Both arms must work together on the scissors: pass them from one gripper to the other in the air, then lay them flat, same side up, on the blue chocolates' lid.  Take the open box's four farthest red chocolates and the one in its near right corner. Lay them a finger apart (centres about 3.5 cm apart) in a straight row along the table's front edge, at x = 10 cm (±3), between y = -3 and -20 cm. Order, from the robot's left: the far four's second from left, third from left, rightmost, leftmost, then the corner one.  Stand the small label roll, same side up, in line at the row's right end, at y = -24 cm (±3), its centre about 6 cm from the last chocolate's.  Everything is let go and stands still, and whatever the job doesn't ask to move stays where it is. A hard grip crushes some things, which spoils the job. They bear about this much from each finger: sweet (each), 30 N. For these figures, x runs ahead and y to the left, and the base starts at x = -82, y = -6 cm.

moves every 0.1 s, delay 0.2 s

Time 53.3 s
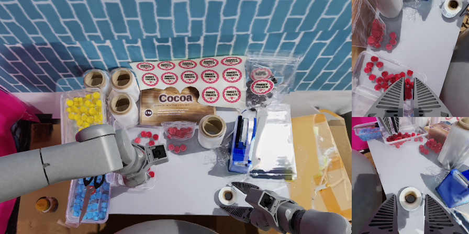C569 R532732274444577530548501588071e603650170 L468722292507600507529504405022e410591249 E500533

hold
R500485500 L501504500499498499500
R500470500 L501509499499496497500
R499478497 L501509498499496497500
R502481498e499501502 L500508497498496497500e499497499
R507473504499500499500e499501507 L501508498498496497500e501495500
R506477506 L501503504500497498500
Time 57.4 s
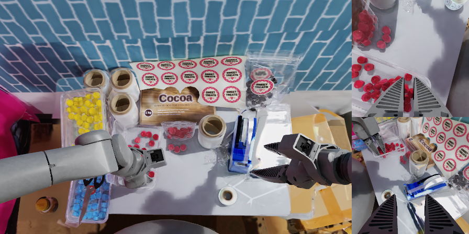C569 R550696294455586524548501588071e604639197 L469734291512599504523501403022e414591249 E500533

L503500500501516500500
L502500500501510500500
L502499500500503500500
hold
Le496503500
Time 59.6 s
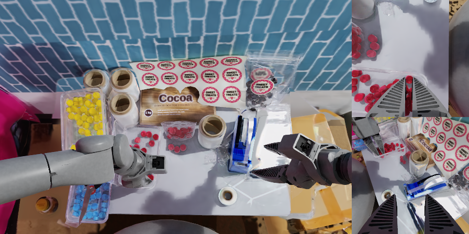C569 R550696294455586524548501588071e604639197 L469731291512599501503501400014e415588249 E500533

L514477497500497500500
L529485492500495500500
L534490489500494500500e513506504
L521496492500496500500e507507503
L519503489499496500500
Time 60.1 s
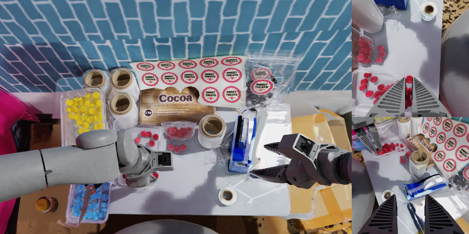C569 R550696294455586524548501588071e604639197 L478719289513599503509502400014e416583248 E500533

L529503488499495500500
L536504487499495500500
L523504490
L523505489500497501500
L531505489500495500500
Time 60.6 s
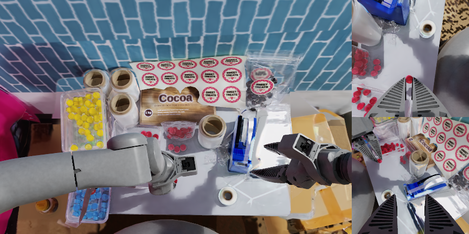C569 R550696294455586524548501588071e604639197 L490721284513599503516501401014e424587250 E500533

L536507485499495500500e533505499
L523505489499497500500e527497498
L525507495501498500500
L529510495501497499500
L529513490500497499500
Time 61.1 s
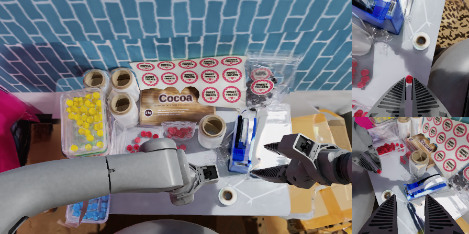C569 R550696294455586524548501588071e604639197 L502724280511599505523502403014e435591250 E500533

L523511491
L515507493e519498495
L510508495499499500500e516497495
L510507502
L509508499
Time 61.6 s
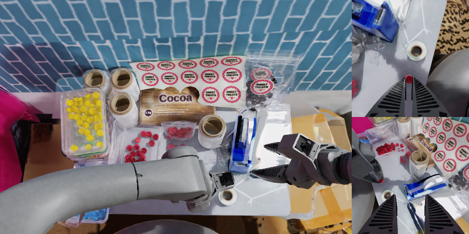C569 R550696294455586524548501588071e604639197 L511729277511599505526501404014e444594249 E500533

L507509498
L506507499
L505506500
L505506501
L505506502501499499500e507499498
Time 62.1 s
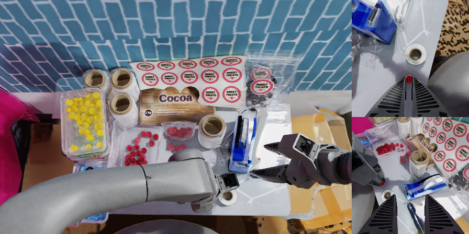C569 R550696294455586524548501588071e604639197 L513733275511599504527501404014e448596248 E500533

L505506501e507498498
L506501502
L504500502
L502499501
L502499501
